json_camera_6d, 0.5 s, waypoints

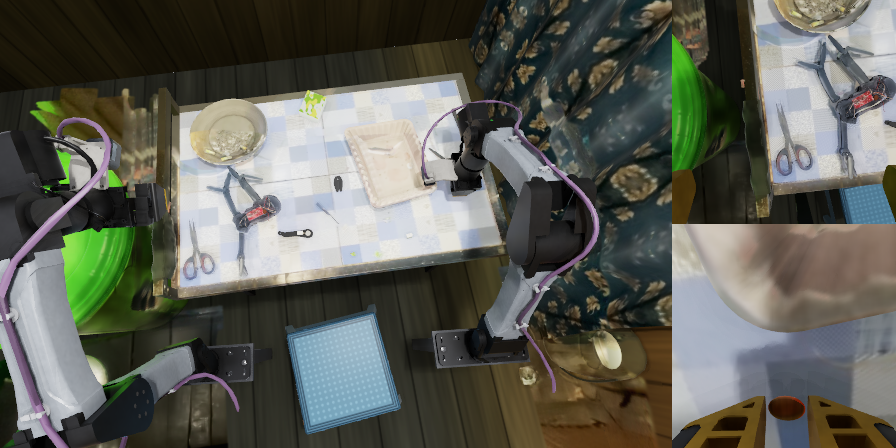R 304 -98 918, 2 31 95, -3 -95 31, 17. L -355 -41 609, -2 -19 98, 100 -4 2, 93. Camera 876, -1 -31 -95
{"right": {"position": [0.304, -0.098, 0.918], "rotation": [-0.999, 0.036, 0.011, -0.031, -0.949, 0.315], "gripper": 0.017}, "left": {"position": [-0.355, -0.041, 0.609], "rotation": [-0.035, -0.981, -0.189, 0.999, -0.039, 0.015], "gripper": 0.093}}

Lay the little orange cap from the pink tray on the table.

{"right": {"position": [0.309, -0.099, 0.929], "rotation": [-1.000, 0.005, 0.027, 0.004, -0.950, 0.313], "gripper": 0.014}, "left": {"position": [-0.354, -0.041, 0.608], "rotation": [-0.035, -0.981, -0.190, 0.999, -0.039, 0.015], "gripper": 0.093}}
